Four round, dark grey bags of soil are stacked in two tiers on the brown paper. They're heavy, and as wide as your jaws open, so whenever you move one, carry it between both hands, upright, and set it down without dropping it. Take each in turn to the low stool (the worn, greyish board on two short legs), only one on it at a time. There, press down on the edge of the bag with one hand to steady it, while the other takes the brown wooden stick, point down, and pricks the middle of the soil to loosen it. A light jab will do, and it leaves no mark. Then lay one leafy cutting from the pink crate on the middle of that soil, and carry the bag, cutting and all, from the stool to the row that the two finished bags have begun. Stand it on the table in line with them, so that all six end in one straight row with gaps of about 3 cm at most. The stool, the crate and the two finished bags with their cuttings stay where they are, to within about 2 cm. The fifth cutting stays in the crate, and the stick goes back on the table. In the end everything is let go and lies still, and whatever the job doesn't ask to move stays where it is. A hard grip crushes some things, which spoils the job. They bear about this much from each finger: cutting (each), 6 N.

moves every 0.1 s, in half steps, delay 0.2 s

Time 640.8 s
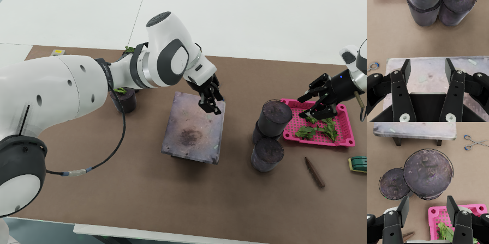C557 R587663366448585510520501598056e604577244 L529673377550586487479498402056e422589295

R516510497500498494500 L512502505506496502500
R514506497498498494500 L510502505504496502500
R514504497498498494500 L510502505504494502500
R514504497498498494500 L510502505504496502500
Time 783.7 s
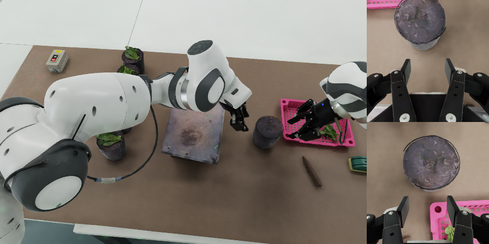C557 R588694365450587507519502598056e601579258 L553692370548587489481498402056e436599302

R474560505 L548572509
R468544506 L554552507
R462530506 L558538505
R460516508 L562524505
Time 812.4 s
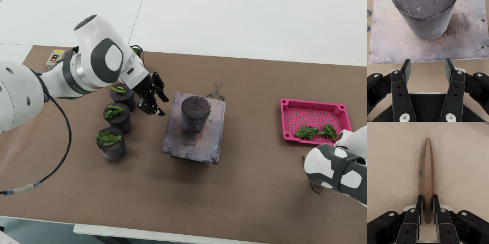C557 R609714331497599510597500525017e587579235 L483675378549587489478500402056e406580280

hold
R502498500500500500535
R502498502500500500535
R502498502500500500535
R502498500500500500523
R502498500500500500510
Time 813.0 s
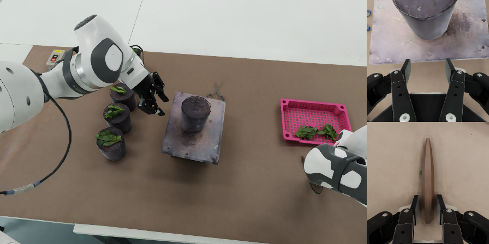C557 R609714331497599510597500525036e587579235 L483675378549587489478500402056e406580280

R502498500
R502498500
R502498500
R502498500
R502498500
R502500500
hold
R502476500
R502454500
R507422510498496500500
R517398517498492498500
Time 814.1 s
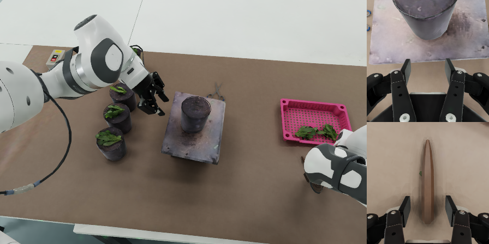C557 R609714331497599510597501526052e586579234 L483675378549587489478500402056e406580280

R536388542496484496500
R553392561492476494500
R562428573490476493500
R564466582488478495500
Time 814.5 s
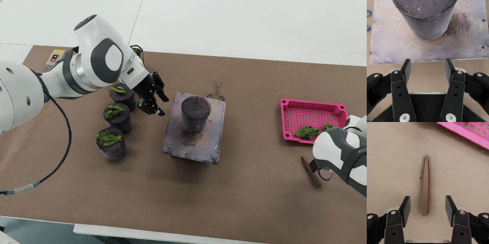C557 R610700336496599510595501531052e584580229 L483675378549587489478500402056e406580280

R562498585488480497500
R557520589486480499500
R557528591486480501500
R557528593486480499500
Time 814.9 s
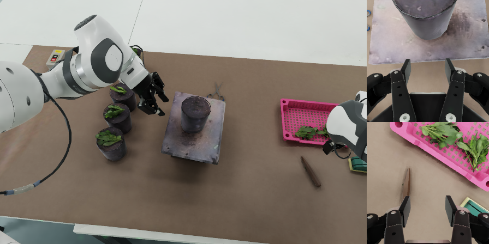C557 R619690349499600508590497542052e589579238 L483675378549587489478500402056e406580280

R540524568488484499500
R541524566488484499500
R542522568490484497500
R548522573490482495500
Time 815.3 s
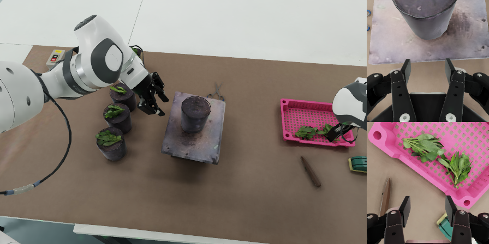C557 R626693361498600505586499550052e598578252 L483675378549587489478500402056e406580280

R544538568490484497500
R539552558490486497500
R528552542492490500500
R519556527492494498500
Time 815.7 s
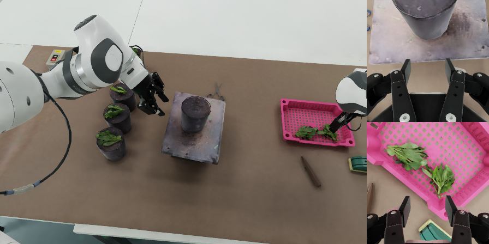C557 R631694370499600503582499557052e605580261 L483675378549587489478500402056e406580280

R515552517494496498500
R511548513496498496500
R512542509
R510540507
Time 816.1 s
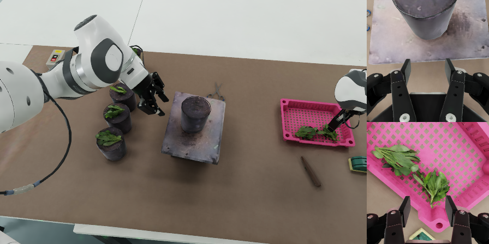C557 R633701373498600500581502559052e610582268 L483675378549587489478500402056e406580280

R510538507
R508538504
R506538504
R506540502
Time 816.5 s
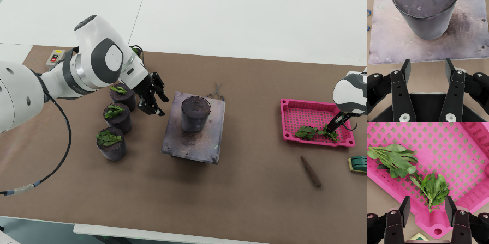C557 R633703373498600500580502560052e612583269 L483675378549587489478500402056e406580280

R506536502
R506532500
R504526500
R504522500
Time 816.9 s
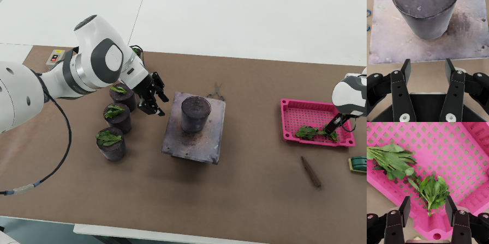C557 R633706374498600500580502560052e613584271 L483675378549587489478500402056e406580280

R504522500
R504520500
R502520500
R498516500
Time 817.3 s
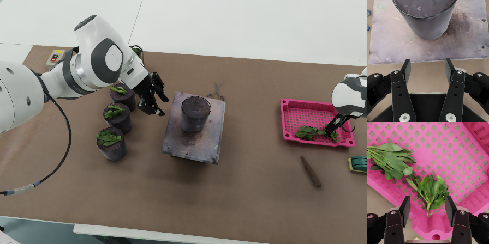C557 R634707374499600500580501560052e613584271 L483675378549587489478500402056e406580280

R496508500
hold
hold
R502496498
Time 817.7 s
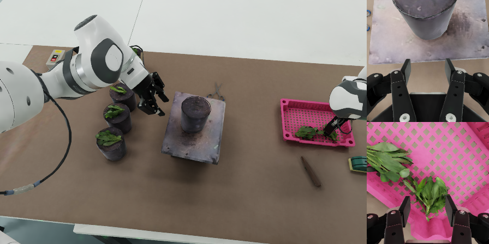C557 R634709374499600499581501559052e614585273 L483675378549587489478500402056e406580280

R502496498
R502496498
R500496498
R500496498
R500496498
R500496498
R500496498
R500502498
R500508496
R500514496
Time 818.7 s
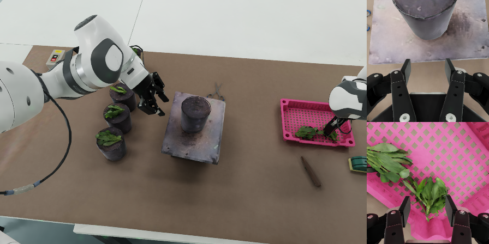C557 R634709374500600500581500559052e614585273 L483675378549587489478500402056e406580280

R500518496
R498522498
R498524500
R498526502
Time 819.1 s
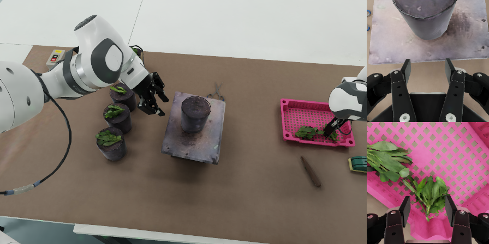C557 R634710374500600500581500559052e614585273 L483675378549587489478500402056e406580280

R498528502
R504528508
R507528512
R513524517
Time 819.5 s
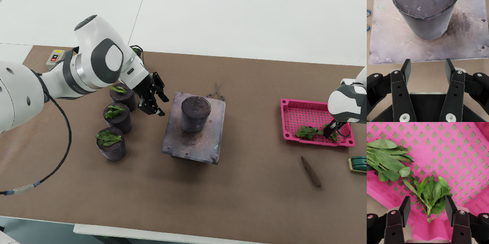C557 R634711373501600500580499559052e614585273 L483675378549587489478500402056e406580280

R515520521
R515516525
R515514527
R516514529
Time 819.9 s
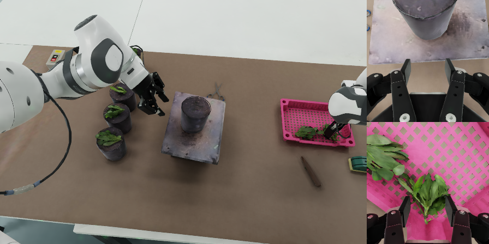C557 R636713373501600500581499559052e615585274 L483675378549587489478500402056e406580280

R517514527
R513514523
R507514518
R503514514
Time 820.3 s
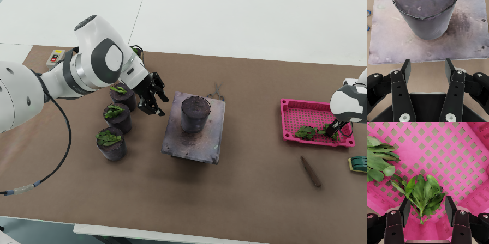C557 R638713375501600501581498559052e616586275 L483675378549587489478500402056e406580280

R503512514
R501510510
R502508508
R502504504
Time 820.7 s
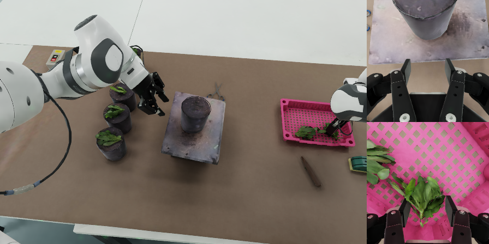C557 R639714377501600500581499559052e618587277 L483675378549587489478500402056e406580280

hold
R500498498
R500496496
R500496494
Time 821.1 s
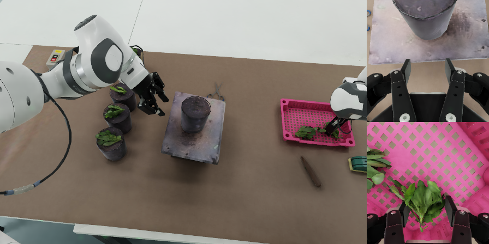C557 R639715378500600499581501559052e619588278 L483675378549587489478500402056e406580280

R498496494
R500496496
R500496496
R500496496
R498496496
R498496496
